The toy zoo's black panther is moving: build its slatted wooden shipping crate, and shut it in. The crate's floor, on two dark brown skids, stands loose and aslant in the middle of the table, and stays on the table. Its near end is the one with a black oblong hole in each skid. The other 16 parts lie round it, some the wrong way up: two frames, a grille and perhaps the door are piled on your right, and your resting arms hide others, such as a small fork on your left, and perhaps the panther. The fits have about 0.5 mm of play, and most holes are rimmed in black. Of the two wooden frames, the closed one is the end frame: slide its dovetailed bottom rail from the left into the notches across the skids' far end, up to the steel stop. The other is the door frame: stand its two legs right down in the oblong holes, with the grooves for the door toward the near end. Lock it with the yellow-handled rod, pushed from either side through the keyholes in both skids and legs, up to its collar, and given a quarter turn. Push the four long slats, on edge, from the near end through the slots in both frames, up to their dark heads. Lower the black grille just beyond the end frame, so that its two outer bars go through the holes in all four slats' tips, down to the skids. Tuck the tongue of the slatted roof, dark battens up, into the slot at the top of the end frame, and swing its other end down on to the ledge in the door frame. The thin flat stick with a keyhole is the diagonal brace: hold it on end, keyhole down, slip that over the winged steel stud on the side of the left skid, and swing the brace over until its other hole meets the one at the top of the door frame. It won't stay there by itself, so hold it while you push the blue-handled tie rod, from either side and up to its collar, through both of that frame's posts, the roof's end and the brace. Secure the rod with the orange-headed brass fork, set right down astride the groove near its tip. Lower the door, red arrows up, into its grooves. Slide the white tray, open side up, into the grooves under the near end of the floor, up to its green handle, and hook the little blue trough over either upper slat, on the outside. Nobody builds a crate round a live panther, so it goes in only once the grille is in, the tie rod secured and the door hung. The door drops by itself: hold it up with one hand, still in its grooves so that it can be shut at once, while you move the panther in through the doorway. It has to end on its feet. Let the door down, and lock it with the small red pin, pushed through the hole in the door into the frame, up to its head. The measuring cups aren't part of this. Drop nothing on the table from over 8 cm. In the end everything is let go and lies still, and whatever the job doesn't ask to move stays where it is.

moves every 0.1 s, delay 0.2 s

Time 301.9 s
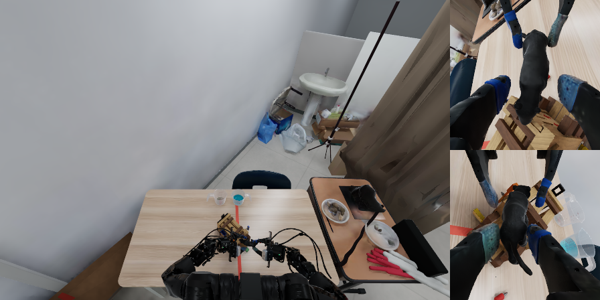C545 R538762336413535535508440579026e605722274 L532763340592534520494563422045e449731290

hold
L489496498
L480493496
L477493497
L487497497
L490497497
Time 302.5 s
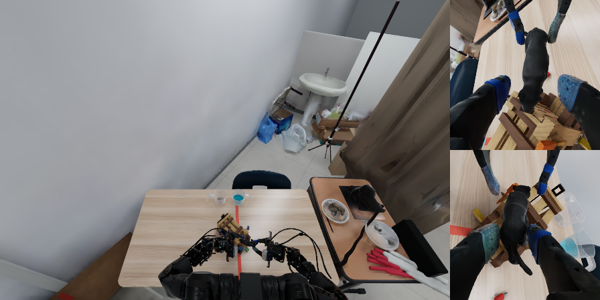C545 R538762336413535535508440579026e605722274 L527761339592534519493563423045e446729289

L489497496
L488497497
L490498497
L492498498
